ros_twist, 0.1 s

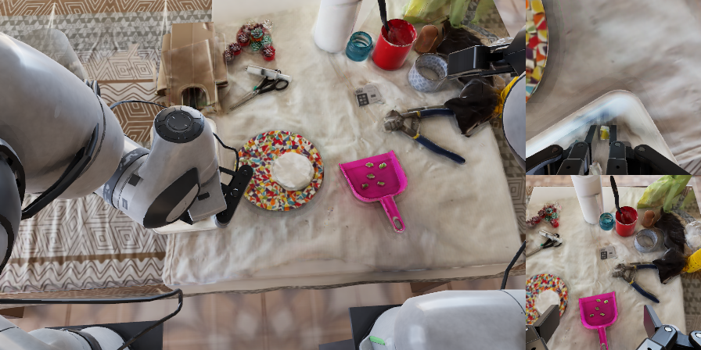R 350 -344 400, 48 2 -87, 1 -100 -1, 88. L 304 86 19, 0 0 -100, -88 47 0, 18. Camera -3 -2 863, 41 -5 -91, -6 -100 2

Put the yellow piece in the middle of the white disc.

right_twist: {linear: {x: 0.000, y: 0.000, z: 0.000}, angular: {x: 0.00, y: 0.00, z: 0.00}}
right_gripper: {position: 0.088}
left_twist: {linear: {x: 0.000, y: 0.000, z: 0.000}, angular: {x: 0.00, y: 0.00, z: 0.00}}
left_gripper: {position: 0.000}
